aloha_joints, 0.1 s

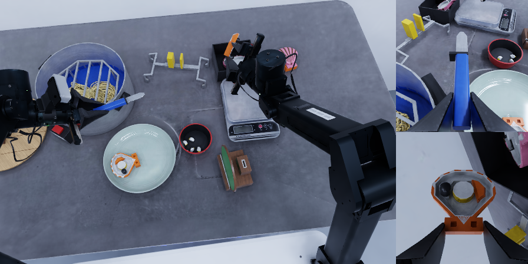R joints 13 116 71 28 -7 118, 563 -150 141, 90 33 -29, -41 39 -83, 37. L joints 3 102 80 -44 56 63, 409 192 159, 28 -80 -53, -94 -33 0, 15. Camera 60 -22 763, 40 -2 -92, -10 -100 -2
[0.057, 1.780, 1.405, -0.764, 0.971, 1.099, 0.17, 0.220, 2.027, 1.244, 0.491, -0.116, 2.062, 0.43]

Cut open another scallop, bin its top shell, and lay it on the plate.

[0.057, 1.780, 1.405, -0.764, 0.971, 1.099, 0.00, 0.253, 1.926, 1.205, 0.325, -0.140, 1.565, 0.00]
